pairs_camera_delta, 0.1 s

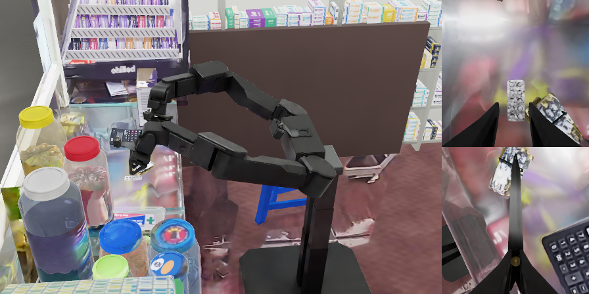R -253 -40 1992, -15 98 16, -94 -19 28, 9. L -314 79 1845, -44 75 50, -6 -58 81, 34. Base. Camera 1151, 0 -83 -56

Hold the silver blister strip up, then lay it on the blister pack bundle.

R: position x=+1 y=-2 z=+0 rotation rx=+0.0 ry=+0.1 rz=+0.1 grip=-5 | L: position x=-2 y=+3 z=+3 rotation rx=+0.0 ry=-0.2 rz=-0.1 grip=+1 | base forward=+0 left=+0 turn_left=+0.0
